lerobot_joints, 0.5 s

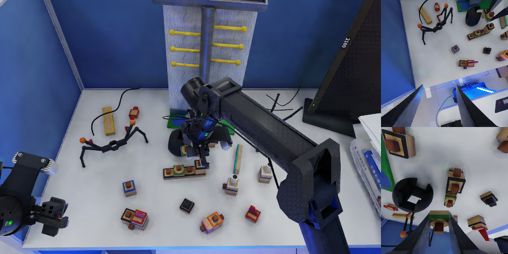R joints 29 133 128 -69 -11 111, 428 -10 97, 8 29 -95, -98 -16 -13, 31. L joints -13 50 60 -64 1 5, 221 264 216, 55 -16 -82, -28 -96 0, 57. Camera -2 2 703, 65 -3 -76, -3 -100 1
{"right_j1.pos": 29.2, "right_j2.pos": 133.2, "right_j3.pos": 128.2, "right_j4.pos": -69.2, "right_j5.pos": -10.6, "right_j6.pos": 111.4, "right_grip.pos": 35, "left_j1.pos": -12.7, "left_j2.pos": 50.4, "left_j3.pos": 59.9, "left_j4.pos": -64.1, "left_j5.pos": 0.8, "left_j6.pos": 5.2, "left_grip.pos": 65}

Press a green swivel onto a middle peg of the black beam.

{"right_j1.pos": 28.9, "right_j2.pos": 135.3, "right_j3.pos": 125.0, "right_j4.pos": -69.2, "right_j5.pos": -11.8, "right_j6.pos": 115.1, "right_grip.pos": 0, "left_j1.pos": -12.7, "left_j2.pos": 50.4, "left_j3.pos": 59.9, "left_j4.pos": -64.0, "left_j5.pos": 0.8, "left_j6.pos": 5.2, "left_grip.pos": 66}
